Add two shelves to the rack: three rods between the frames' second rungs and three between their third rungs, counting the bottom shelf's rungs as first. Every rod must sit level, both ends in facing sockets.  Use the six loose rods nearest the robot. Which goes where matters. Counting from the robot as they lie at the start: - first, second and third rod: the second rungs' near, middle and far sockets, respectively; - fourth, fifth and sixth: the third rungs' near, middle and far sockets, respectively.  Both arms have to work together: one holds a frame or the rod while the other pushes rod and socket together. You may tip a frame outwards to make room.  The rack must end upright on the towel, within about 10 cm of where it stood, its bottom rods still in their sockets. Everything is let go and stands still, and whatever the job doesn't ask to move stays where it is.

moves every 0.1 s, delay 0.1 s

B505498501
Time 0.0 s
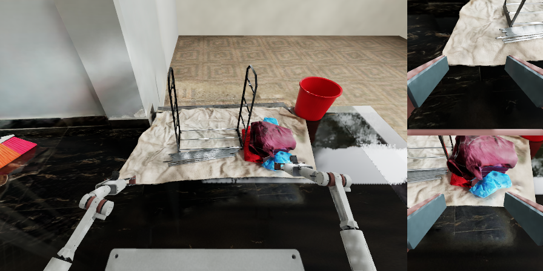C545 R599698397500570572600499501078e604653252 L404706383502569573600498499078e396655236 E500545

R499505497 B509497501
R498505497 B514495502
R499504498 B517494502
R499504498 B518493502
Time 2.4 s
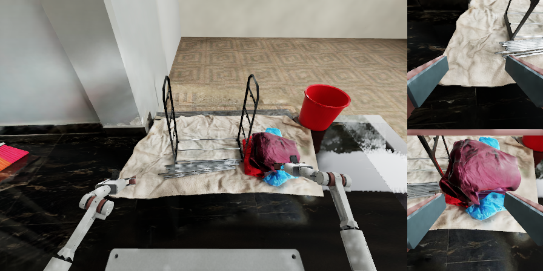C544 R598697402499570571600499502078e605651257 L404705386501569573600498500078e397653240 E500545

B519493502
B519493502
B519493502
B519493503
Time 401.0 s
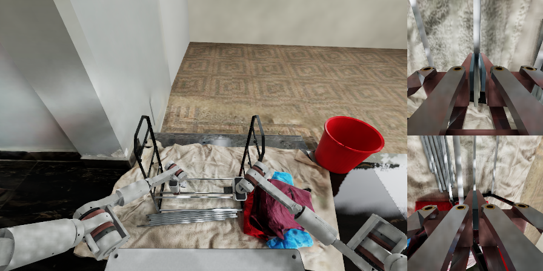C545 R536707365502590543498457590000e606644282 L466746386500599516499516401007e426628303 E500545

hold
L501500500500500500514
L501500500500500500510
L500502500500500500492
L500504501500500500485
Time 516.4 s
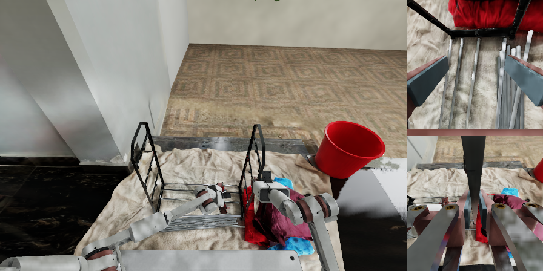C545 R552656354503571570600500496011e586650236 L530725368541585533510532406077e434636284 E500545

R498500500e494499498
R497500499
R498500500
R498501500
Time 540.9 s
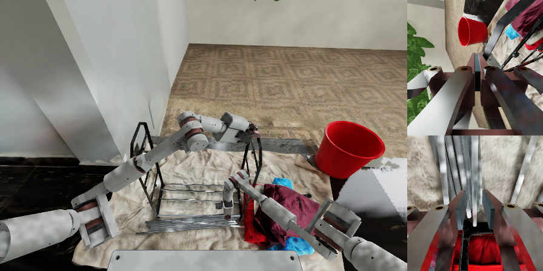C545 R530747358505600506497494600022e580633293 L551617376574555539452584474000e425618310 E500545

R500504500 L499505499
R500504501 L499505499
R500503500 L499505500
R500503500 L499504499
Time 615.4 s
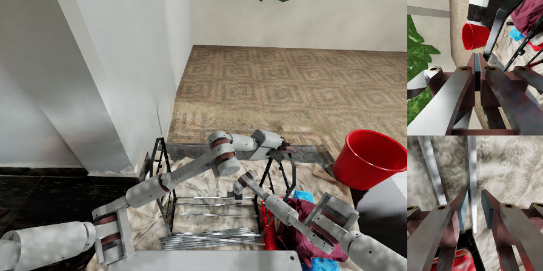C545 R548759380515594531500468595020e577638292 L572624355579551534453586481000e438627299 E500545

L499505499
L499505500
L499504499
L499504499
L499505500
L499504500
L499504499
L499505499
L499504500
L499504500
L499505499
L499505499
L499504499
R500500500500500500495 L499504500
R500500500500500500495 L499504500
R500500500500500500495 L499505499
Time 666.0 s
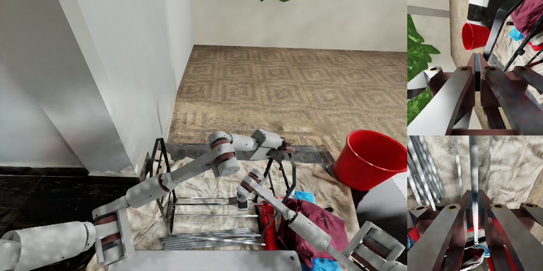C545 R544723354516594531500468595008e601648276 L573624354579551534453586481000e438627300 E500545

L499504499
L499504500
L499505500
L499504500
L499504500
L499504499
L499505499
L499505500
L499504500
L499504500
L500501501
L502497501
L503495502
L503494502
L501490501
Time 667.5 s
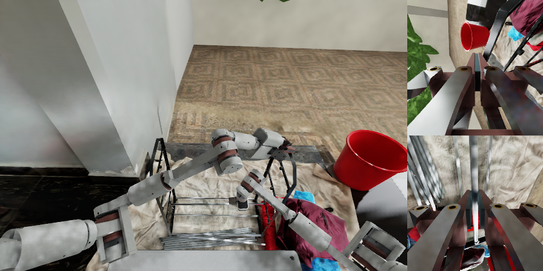C545 R544722354516594531500468595008e601648276 L573624355578553534451585480000e439626301 E500545

L500487500
L500486500
L500488500
L495491499500500500528
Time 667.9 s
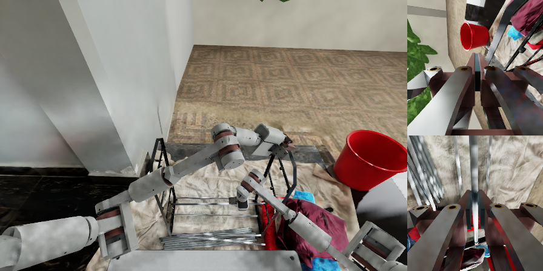C545 R544722354516594531500468595008e601648276 L573620355577554534450584480000e440624302 E500545

L490492497500500500528
L489492497500500500522
L489492497500500500506e489499506
L490492497e489498506
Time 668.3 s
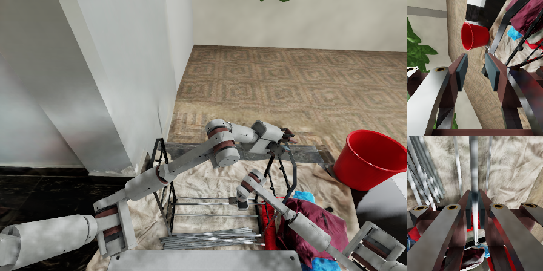C545 R544722354516594531500468595008e601648276 L569616354578553534451585480027e438623303 E500545

L494496499
L498499500
hold
hold
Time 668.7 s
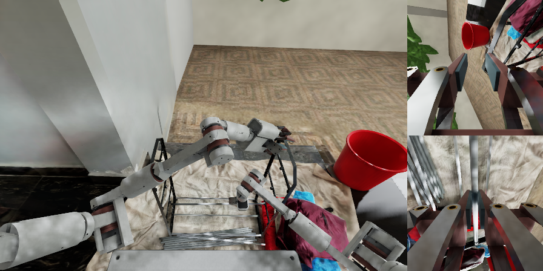C545 R544722354516594531500468595008e601648276 L567615354578553534450585480028e436623304 E500545

hold
L496503500499499501500e499502499
L485511502497495503500e497504498
L470519503494490506500e493506497
L455526503492486510500e491508496
L443529503491483511500e490509495
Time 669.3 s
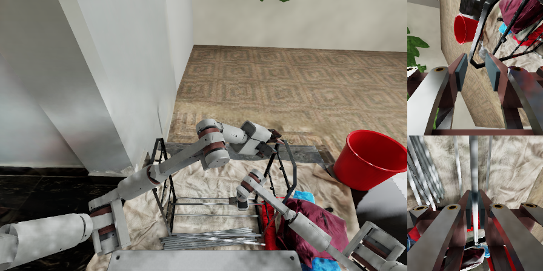C545 R544722354516594531500468595008e601648276 L554623355567564539446577466028e434625303 E500545

L434529502490479511500e488511493
L428527501491476510500e488511493
L428522499492476509500e488511493
L431518496493477508500e489509494
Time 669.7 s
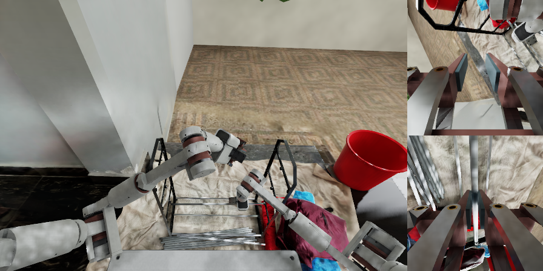C545 R544722354516594531500468595008e601648276 L524634356540578548453562437028e429629301 E500545

L440512494494480507500e491507495
L454509494496485505500e493505496
L473504496498491502500e495504497
L490502498499497501500e498502499
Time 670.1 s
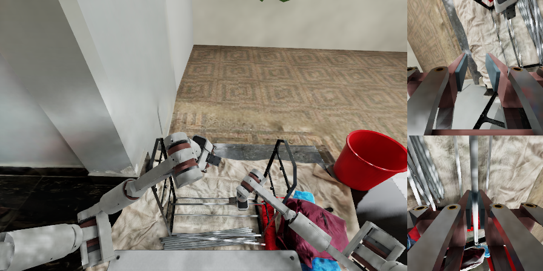C545 R544722354516594531501468595008e601648276 L504638353522584550465555424028e426632299 E500545

hold
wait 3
L498515503498497500500e497504496
L493557509494489501500e488514486
L482607510489481503500e479525473
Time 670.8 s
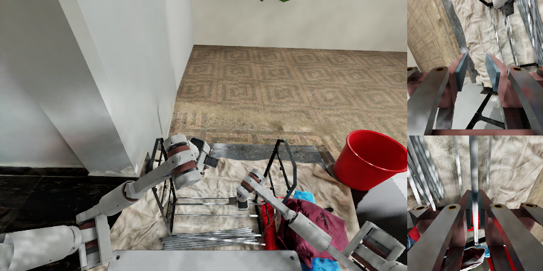C545 R544722354516594531501468595008e601648276 L503648355519585549471552420028e423635295 E500545

L466642502486477505500e473530464
L453651489487477506500e471529461
L449633478489482507500e475523464
L462587479493489505500e484514476
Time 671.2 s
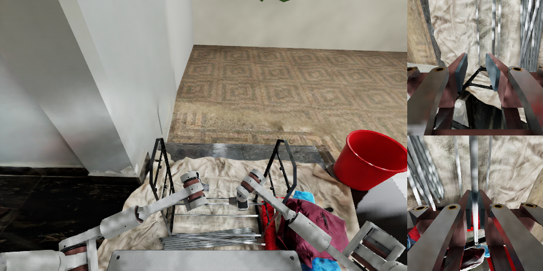C545 R544722354516594531501468595008e601648276 L486707353498594535496535406028e414645284 E500545

L483535489497496502500e493506490
L496506498
hold
hold
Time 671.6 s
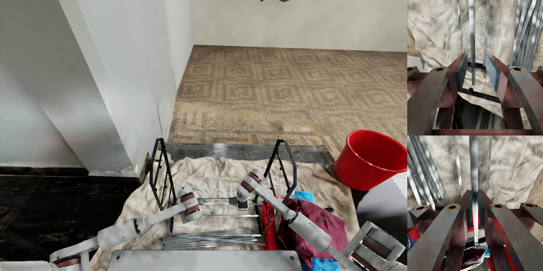C545 R544722354516594531501468595008e601648276 L481716350495594532499532405028e411648279 E500545

hold
L500503501
L499505503
L498505503e512506485
L499505503e516508480
L501507499
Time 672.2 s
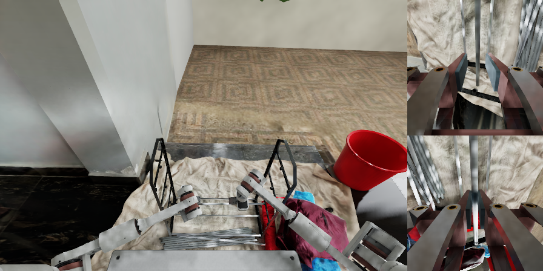C545 R544722354516594531501468595008e601648276 L481717352496594533499533406028e413648276 E500545

L499505501
L499504502
L499504502e509503490
L499503502e511504488
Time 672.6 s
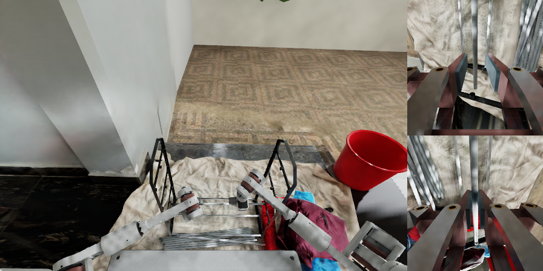C545 R544722354516594531501468595008e601648276 L481718353496594533499533406028e415650274 E500545

L501504499
L500503500
L499503501
L499503501
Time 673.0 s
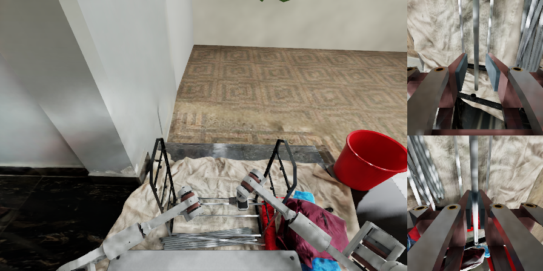C545 R544722354516594531501468595008e601648276 L481720353496594533499533406028e417650271 E500545

L499503502
L499503502
L499504501e505501496
L499504502e505501496
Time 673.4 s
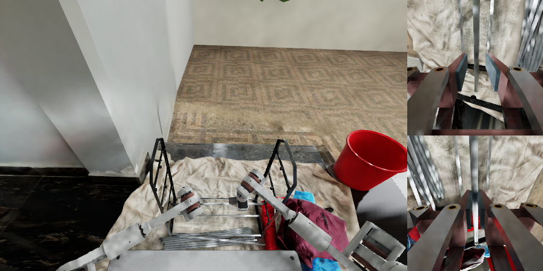C545 R544722354516594531501468595008e601648276 L480721354496594533499533406028e417650271 E500545

L500504501
hold
hold
hold
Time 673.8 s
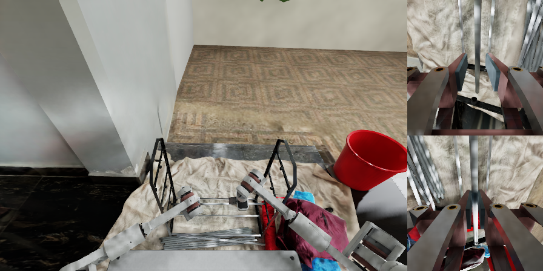C545 R544722354516594531501468595008e601648276 L480722354496594533499533406028e418650271 E500545

hold
L500501500500499500492
L500503500500499500492
L500504501500500500494
L499503501
L499503500
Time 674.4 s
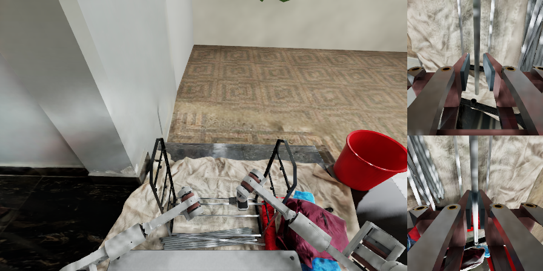C545 R544722354516594531501468595008e601648276 L480723355496594533499533405020e418650271 E500545

L500504501
L500504501
L500503500
L500503501
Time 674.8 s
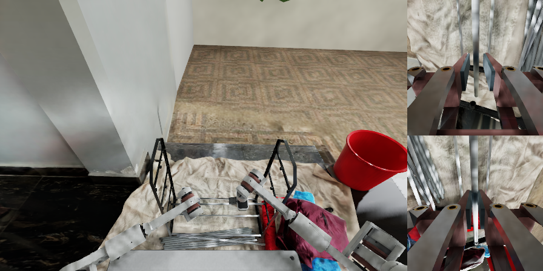C545 R544722354516594531501468595008e601648276 L480725355496594533499533405020e418650271 E500545

L500504501
L499504501
L499503500
hold
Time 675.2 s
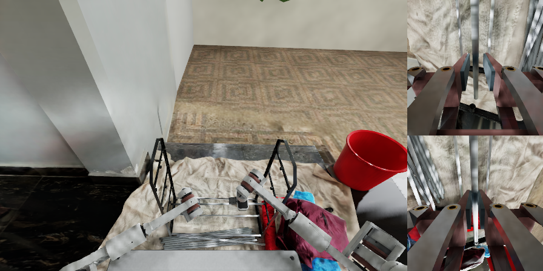C545 R544722354516594531501468595008e601648276 L480726355496594533499533405020e418650271 E500545

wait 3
L500500501
hold
L500500501500499500500
hold
L500499501
hold
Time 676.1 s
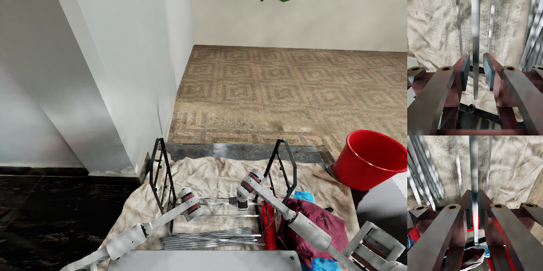C545 R544722354516594531501468595008e601648276 L480726355496594533500533405020e418650271 E500545

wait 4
L500500501500499500495
L500500501500499500495
L500500500500500500495
L500500500500500500495
L500500500500500500495
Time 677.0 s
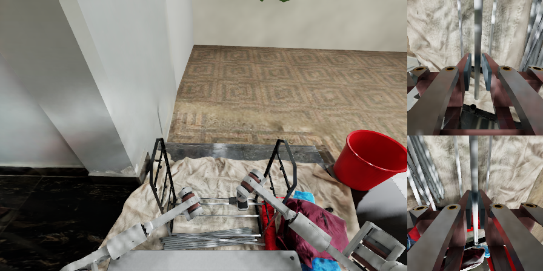C545 R544722354516594531501468595008e601648276 L480726356495594533500533405014e419650271 E500545

L500500500500500500495
L500500500500500500495
L500500500500500500495
L500500500500500499495
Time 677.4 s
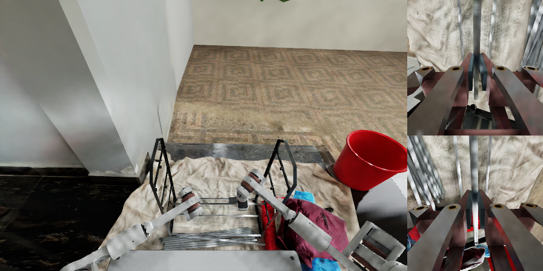C545 R544722354516594531501468595008e601648276 L480726356495594533500533405008e419650271 E500545

L500501500500500499495
L500501500500499500495
L500500500500499500508
hold
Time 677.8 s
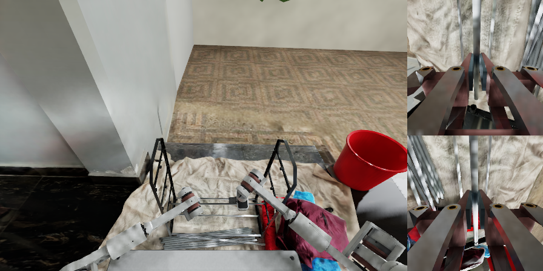C545 R544722354516594531501468595008e601648276 L480726356496594533500533405008e419650271 E500545

hold
hold
R500500501500500500515
R500500500500500500515
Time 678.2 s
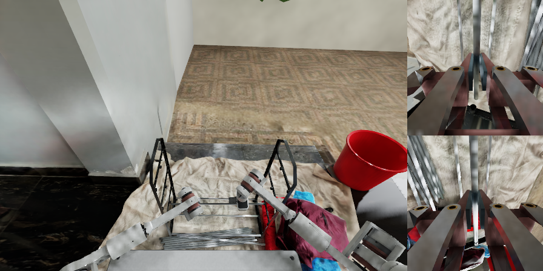C545 R544722354516594531501468595009e601648276 L480726356496594532500532405009e419650271 E500545

R500500500500500500513
hold
hold
hold
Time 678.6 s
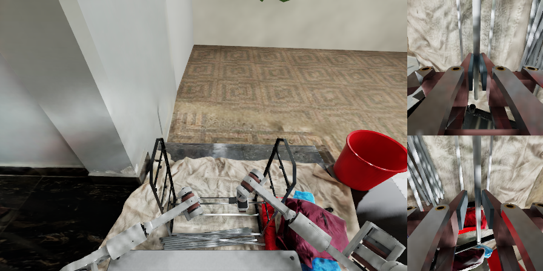C545 R544722354516594531501468595021e601648276 L480726356496594532501532405009e419650271 E500545

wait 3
R500498499
R500496499
R498492498
R498489496
R498487496
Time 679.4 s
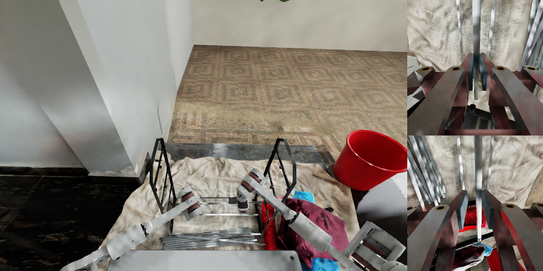C545 R544720353516594531500468595021e601648276 L480726356496594532501533405009e419650271 E500545

R498490497
R498490497500500500479
R498488496500500500479
R497487497500500500489
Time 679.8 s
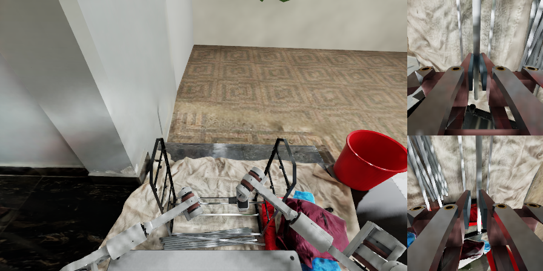C545 R543715351516594531500469595000e601648276 L480726356496594532501533405009e419650271 E500545

R497487496
R498488497
R499494499
hold
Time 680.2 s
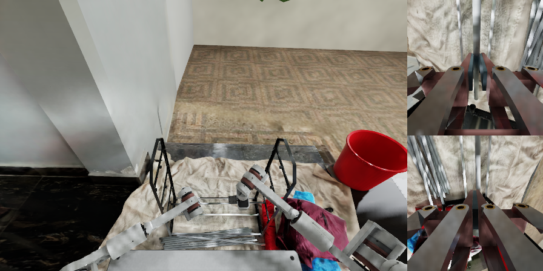C545 R543711350516594531500469595000e601648277 L480726356496594532501533405009e419650271 E500545

hold
hold
R497493504501500502500e502498504
R489473514504499504500e507491517
R481446526507497507500e512481533
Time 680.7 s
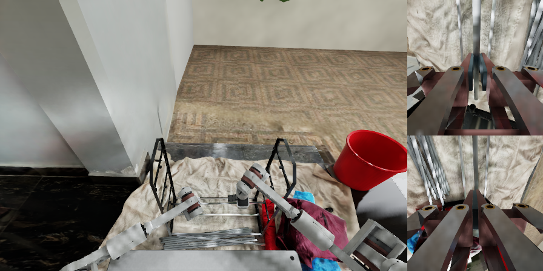C545 R540706352513594533501467594000e603644282 L480726356496594532501533405009e419650271 E500545

R476423531509494510500e518470546
R475409527511491510500e522460553
R478404516511489508500e524451555
R484407503510488506500e524444553
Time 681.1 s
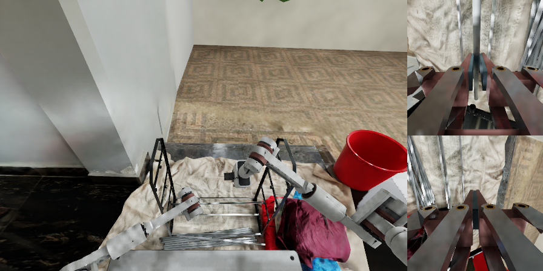C545 R529670361494589545496454589000e611629300 L480726356496594532501533405009e419650271 E500545

R493417492509488503500e524441547
R501432484508488500500e522442538
R507447482507490498500e519448529
R510464485505493497500e514459520
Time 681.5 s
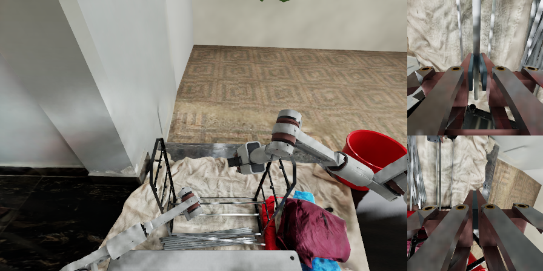C545 R528641354484584553482445582000e619609315 L480726356496594532501533405009e419650271 E500545

R507480491503496497500e508475511
R503492497e504486506
R501498499e503492506 Le500505500
Re503494506 Le500507500
